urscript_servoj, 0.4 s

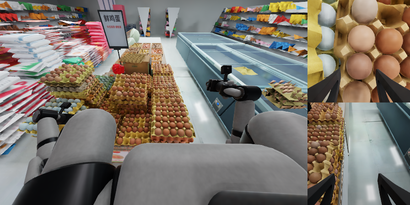R joints 7 21 27 -145 36 71 6, 546 -319 420, 91 -7 -41, -8 -100 0, 59. L joints 6 42 43 -83 -17 45 -71, 401 637 197, 46 -1 -89, -2 -100 0, 49. Torso joints 700. Base. Camera 62 62 738, 70 0 -72, 1 -100 1
servoj([0.1230, 0.3581, 0.4773, -2.5315, 0.6303, 1.2399, 0.1062]) # right
rq_move(87) # right
servoj([0.0982, 0.7331, 0.7496, -1.4540, -0.2987, 0.7776, -1.2368]) # left
rq_move(117) # left
set_torso([0.700])
set_base([0.000, 0.000, 0.0000])

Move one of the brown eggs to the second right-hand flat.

rq_move(86) # right
servoj([0.0933, 0.7331, 0.7482, -1.4485, -0.2987, 0.7714, -1.2364]) # left
rq_move(120) # left
set_base([0.000, 0.000, 0.0003])
